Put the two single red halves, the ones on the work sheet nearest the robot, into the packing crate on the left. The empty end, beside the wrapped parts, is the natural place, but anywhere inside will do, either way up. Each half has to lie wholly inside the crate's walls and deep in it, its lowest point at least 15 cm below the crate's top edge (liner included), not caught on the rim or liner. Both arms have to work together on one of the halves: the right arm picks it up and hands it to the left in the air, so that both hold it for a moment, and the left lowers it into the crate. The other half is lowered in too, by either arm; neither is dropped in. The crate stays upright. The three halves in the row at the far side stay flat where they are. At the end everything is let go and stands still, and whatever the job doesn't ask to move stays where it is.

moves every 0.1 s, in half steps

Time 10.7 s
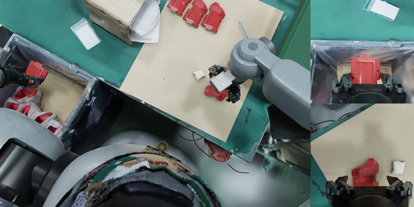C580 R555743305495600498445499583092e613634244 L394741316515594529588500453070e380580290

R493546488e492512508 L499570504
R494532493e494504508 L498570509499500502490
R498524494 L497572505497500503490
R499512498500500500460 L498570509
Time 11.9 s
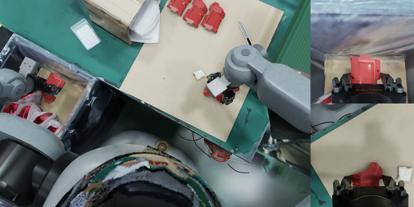C580 R553747303495600497445500584071e612636245 L395785318513597523588500452070e364627278

R484442502501502504490 L495570503
R469442506506508513490 L495570505
R456450508510514520490 L493570504
R450460505510518528490 L493570504e513578465
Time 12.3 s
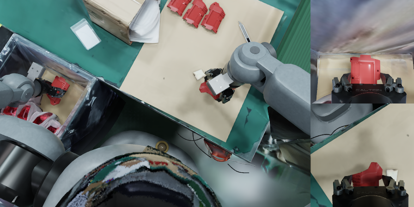C580 R546737304484599502452491587071e615634240 L396799318513596523588500452070e366643272

R443466503511520532490 L492568502e518576466
R445470502508522531490 L493558504
R442470501506522531490 L491548505
R443470505507524533490 L492530502
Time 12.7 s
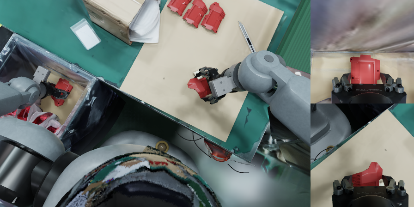C580 R534731305463592512471476593071e618637231 L395810318513596523588500452070e369655267

R447472504504524532490 L493518496
R449472501501522533490 L496508499501500502519
R449470503501522533490 L498504499500500500519
R455474504498524532490 L499500498500500500518
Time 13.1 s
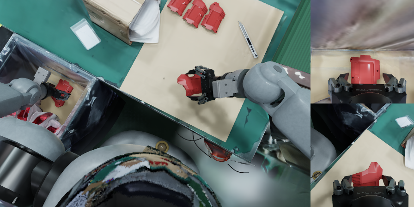C580 R523726306445581521493471596071e620642223 L395812318512596523588500453085e370656267

R455474502496522532490 L498500501500500500506
R458476505494522533490 L500490500
R458474505492522533490 L498482499
R460476505492522531490e492536469 L498460501
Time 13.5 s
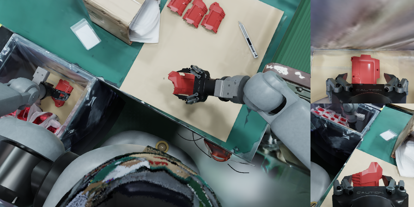C580 R514720307431568527515477596071e619647217 L394809318512597523588500453088e368653268

R464478505490522532490e490538470 L502442501
R464478504486520533490 L505430505
R469478506485520531490 L509430502
R470480510485520531490 L508428500
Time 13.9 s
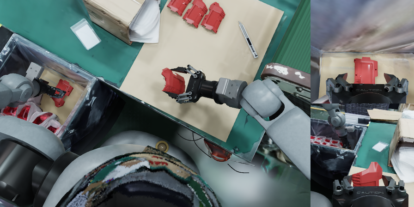C580 R507716308422554532533492594071e617653213 L394796318512597523588500453088e365640271

R467480507484518533490 L508428500
R467480509484516531490 L508428500
R469480508484516531490 L506430500
R469480508482514532490 L506430498
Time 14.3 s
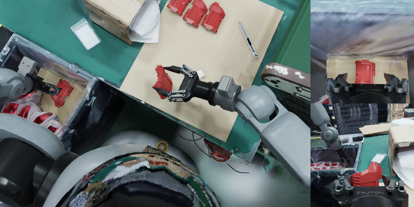C580 R500712309415539536544513589071e614659211 L394781319512596524588500453088e364623278

R471484508480514532490e478540487 L505430497502502499500
R473480509480512532490e477540490 L504430491504502499500
R475482507478510533490 L500432485
R475482509477508531490 L500432484501502498500
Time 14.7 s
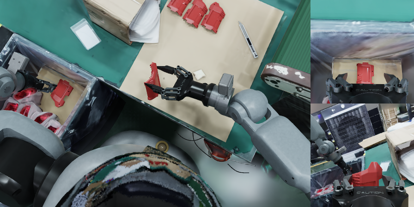C580 R494708310411524538545537581071e610666209 L394767319513595527588501453088e369606287

R473482509479510530490 L501432487e548420555
R473482509479510530490 L498434484501502498500e551424552
R475484507478508533490 L504430493503502497500
R477482508478504533490 L500432484501500498500
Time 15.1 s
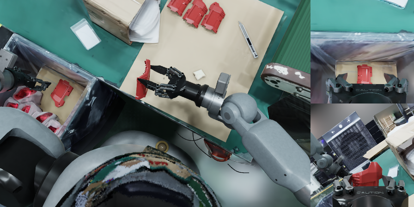C580 R488704311409510541538559571071e606672209 L393753318515594529588500453088e379591296

R477484508475502531490 L503434487503500497500
R478484510475502531490e467538499 L517442487499502490500
R477484508475500531490e462540498 L531448485496504485500
R477484508475500531490 L543456491494506479500
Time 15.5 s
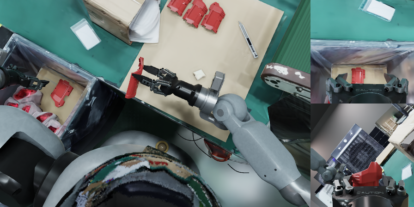C580 R483701312409496540523578558071e600679209 L398741315524593528587492451088e385581297

R478484510477500531490 L555462487491506473500
R479484508477500531490 L556466491492506471500
R479486508477500529490 L554466494492506471500
R485490506483500521490 L554466494490506472505
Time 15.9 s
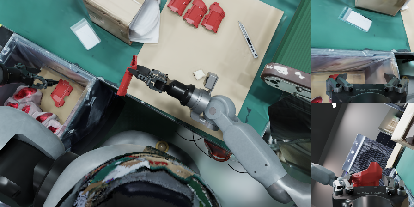C580 R479698313410484542505590544071e594684209 L411733313545587520580470448088e385578295

R491492505490500515490 L556466493490508472505
R499494504496500507490 L558466493492508471506
R499496502 L559468495492506471500
R501496504 L559466495492506469500
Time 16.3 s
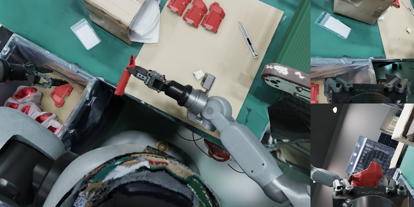C580 R478697313411482542501591541071e593685209 L423726311564576512569450447094e383580294

R501496504 L559466497492506469500
R501496504 L557466497492506471500
R501496504 L559466497492508471500
R501496502 L561466496492508469500
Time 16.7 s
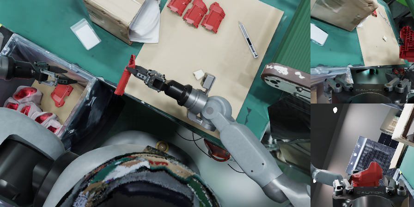C580 R478697313411482542501591541071e593685209 L436719309580560504553433448094e379585292

L561466496492506469500
L559466495492506471500
L561464496492506471500
L561464496492508469505
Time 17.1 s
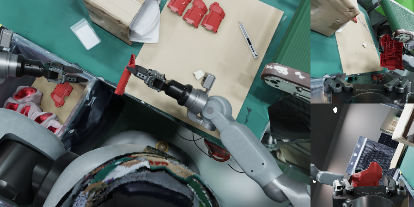C580 R478697313411482542501591541071e593685210 L448711308591542496535420451095e374593289

L561464494492508469505
L557466495492506471506
L551470497493506475500
L537478498495504481500
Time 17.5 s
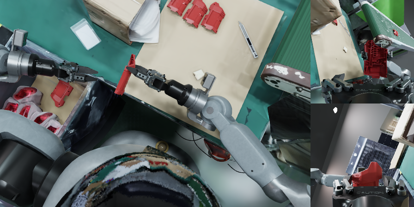C580 R478697313411482542501591541071e593685210 L459705306597523490516412454100e369604286

L529482500496504485500
L526484497496504486500
L523486500499502488500
L518488497498502492500
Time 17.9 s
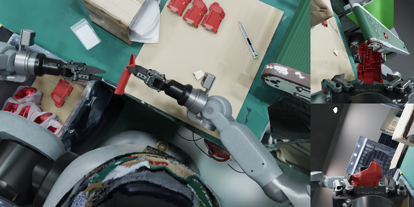C580 R478697313411482542501591541071e593685210 L464702306598514488507410456100e367611284

L514490498498502492500
L514490498498502494500
L512494499498502494500
L512492499
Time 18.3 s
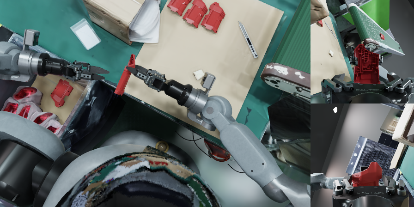C580 R478697313411482542501591541071e593685210 L467700305599510486503410457100e366614283

L510494499498500494500
L510494499
L506496498
hold
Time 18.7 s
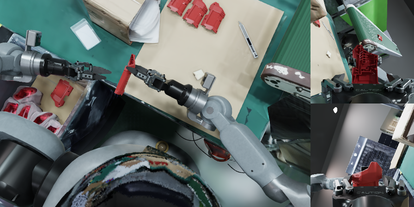C580 R478697313411482542501591541071e593685210 L468699305599507486501409458100e366616282

hold
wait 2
L512502499501502502492
L524504496502502506492
L527500493503502503493
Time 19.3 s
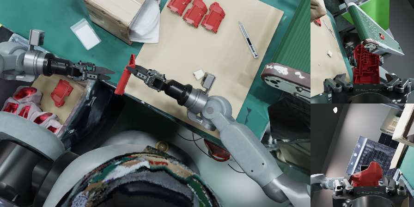C580 R478697313411482542501591541071e593685210 L471700305598510486503410457094e366616282

L523498492
L519500495
L517502495501500502500
L514502496
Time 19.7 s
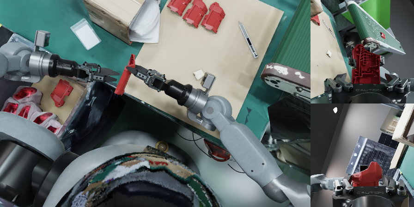C580 R478697313411482542501591541071e593685210 L474700304598511486504410457093e365617282

L512500497
L512500497
L514500496
L510500497
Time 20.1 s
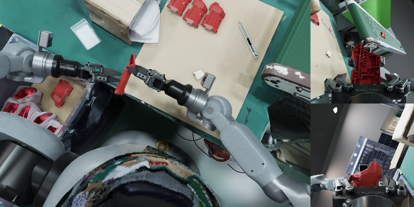C580 R478697313411482542501591541071e593685210 L476700304598511486504410457093e365617281

L506500498500500500460
L501500498500500500460
L499498498500500500460
L499500498500500500460
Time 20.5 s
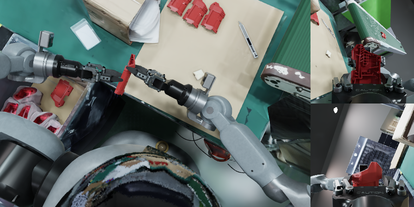C580 R478696313411481542501591541071e593685210 L477700304598512486504410456070e365617281

L499500498500500500460
L500500500500500500460
hold
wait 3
R502502499500500500530
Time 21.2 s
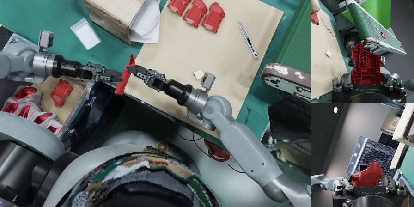C580 R478696313411481542501591541072e593685210 L477700304598512486504410456070e365617281

R502502499500500500530
R500502500500500500527
R500502500500500500510
hold
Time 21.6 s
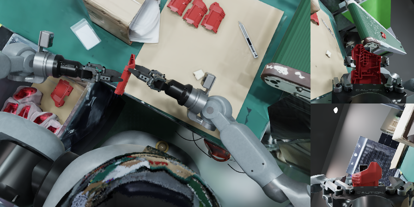C580 R478697313411481542500591541100e593685210 L477700304598512486504410456070e365617281

hold
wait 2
R506502498 L490500501
R511502495 L480498501
R528508488 L458506505500498508490
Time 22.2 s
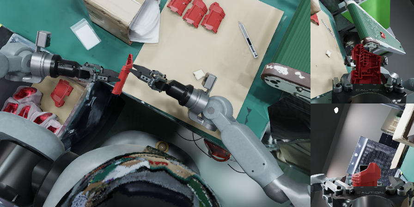C580 R479697313411481542500591542100e593684209 L474700304598512486505410456070e366614282

R538510481 L443510505504498514490
R544512480 L434520501506496523490
R544510478 L433528497508492531490
R542510480 L434532493510492537490
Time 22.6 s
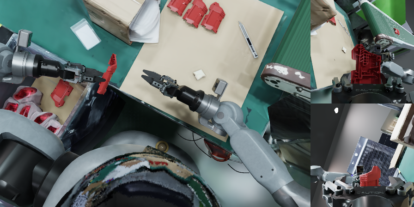C580 R488699309411481542500591542100e597681205 L461705305595530492523415452070e371598288

R540510481 L435532490510492537490
R531508485 L435530490509492535490
R522508490e503498481 L435530490507492535490
R511504495e498502486 L436530492507492535490
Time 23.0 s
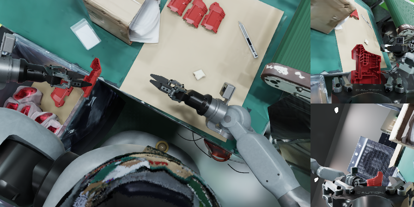C580 R493700306411481542500591542100e599680202 L447712304584554500546428448070e380582292

R506502500 L436528492509492535490
L435528490509492535490
L435530489509492535490
L435530490509492535490
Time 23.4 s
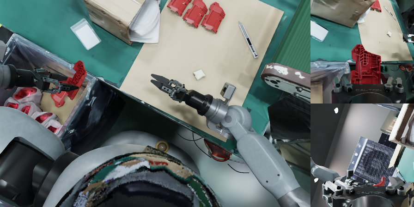C580 R493700306411481542500591542100e599680201 L433718303567573510566447446070e387574294

L437528490509492535490
L438528492509492535490
L437528490509492535490
L435528490509492535490
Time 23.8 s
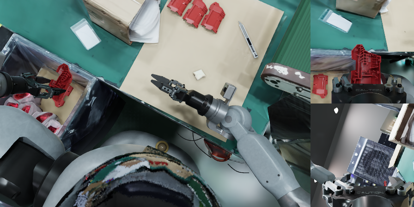C580 R493700306411481542500591542100e599680201 L419725303545587520580471448070e392570296

L437528490509492535490e499498498
L440528491509492533490e487504491
L442530491508492531490
L456540491507494525490
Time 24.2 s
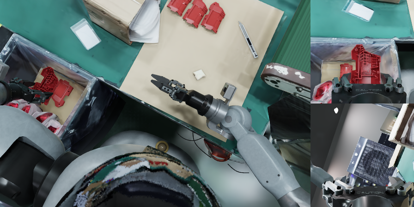C580 R493700306411481542500591542100e599680201 L405731302522593528587495451070e390572296

L474548495503496518490
L496560499498498507490e452554490
L505566505e448562485
L506570509498500499490
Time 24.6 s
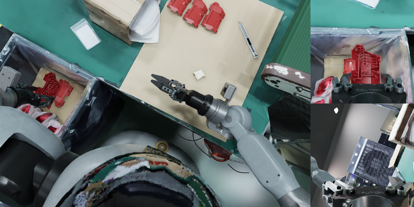C580 R493700306411481542500591542100e599680201 L405744300517595527588498453070e381584295

L506570507495500497490
L505572509496500499490
L506572509496500499490
L506570509496500499490
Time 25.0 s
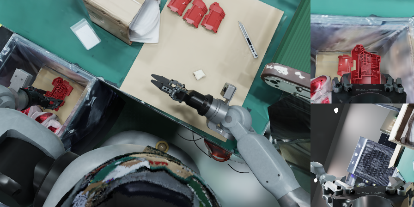C580 R493700306411481542500591542100e599680201 L406758300518596523588495453070e373598291

L503570510496500499490
L503572510
L503572510498500499490
L502572508
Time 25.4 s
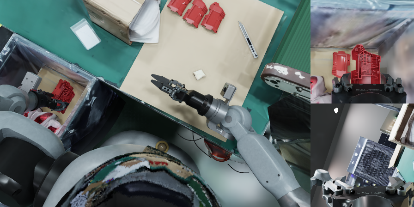C580 R493700306411481542500591542100e599680201 L408773300519596520588492453070e366614283

L499570513498500501490
L498572509
L495570512
L494572508
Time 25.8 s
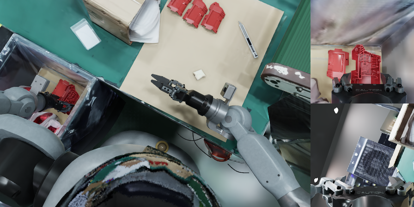C580 R493700306411481542500591542100e599680201 L409788301520596518587491452070e364630275

L494570508
L494542508e499548467
L491536505e502540470
L494538508
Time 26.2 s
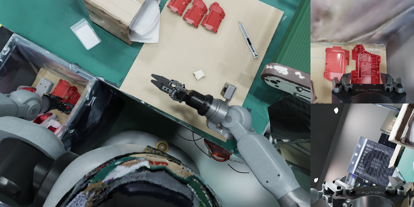C580 R493700306411481542500591542100e599680201 L408797301520596519588491452070e364641268

L497540503
L495526503
L494522500
L494520502
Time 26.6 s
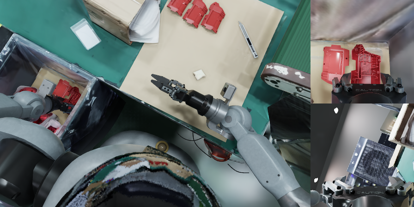C580 R493700306411481542500591542100e599680201 L408803302519596519588492453070e365647266

L496520499
L496516499
L498514499
L498512499
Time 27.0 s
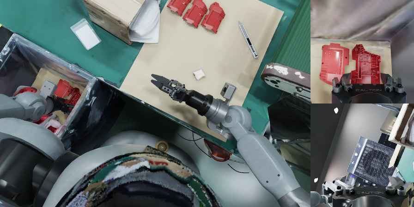C580 R493700306411481542500591542100e599680201 L408806302519596519588492453070e366650265

L498512501
L496512501
L496508499
L496504499
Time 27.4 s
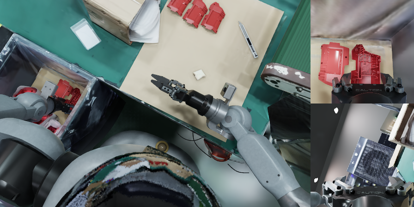C580 R493700306411481542500591542100e599680201 L408808302519596519588492453070e367652264

hold
hold
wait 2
L500500500500500500519
L500500500500500500519
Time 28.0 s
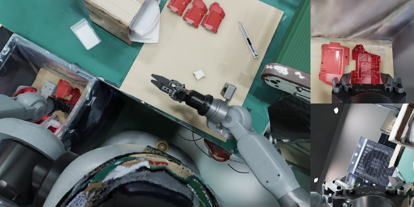C580 R493700306411481542500591542100e599680201 L408808302519596519588492453077e367652264

L500500500500500500518
L500500500500500500506
hold
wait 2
L500492500
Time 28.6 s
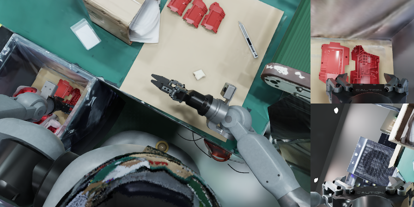C580 R493700306411481542500591542100e599680201 L408807302519596519588492453088e366651264

L500484500
L499458502
L501436504
L503412505
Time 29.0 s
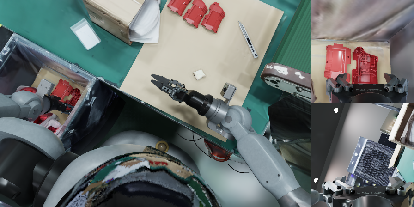C580 R493700306411481542500591542100e599680201 L407798301519596519588492453088e364641268

L509400502
L509392504
L511392501
L506392498504502499500
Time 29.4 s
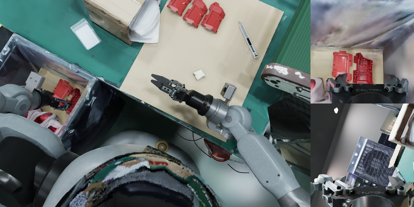C580 R493700306411481542500591542100e599680201 L407777303519596520588493453088e366619281

L500392494506502500500
L494394485505500503500
L494394487505500503500e578388583
L493394488505500503500e583394571
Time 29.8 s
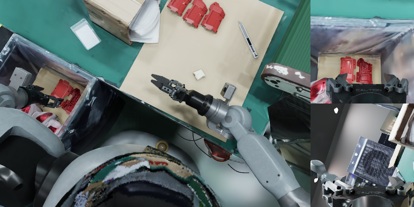C580 R493700306411481542500591542100e599680201 L405755303518595526588497453088e378595296

L493394488505502503500
L491400488505500503500
L493408489505500503500
L496434493
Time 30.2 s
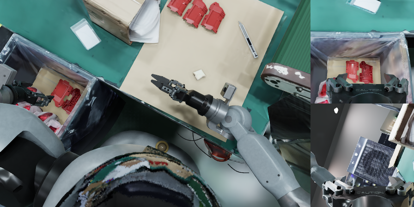C580 R493700306411481542500591542100e599680201 L403736302516594529588500452088e391578302

L497456495502498501500e507456473
L498480499e490476472
L499494496
hold
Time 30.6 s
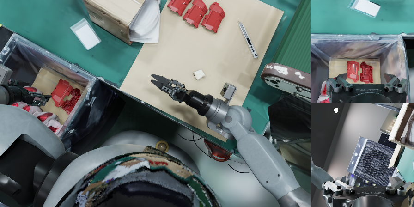C580 R493700306411481542500591542100e599680201 L403732301516594531588501453088e392573299

hold
hold
hold
hold
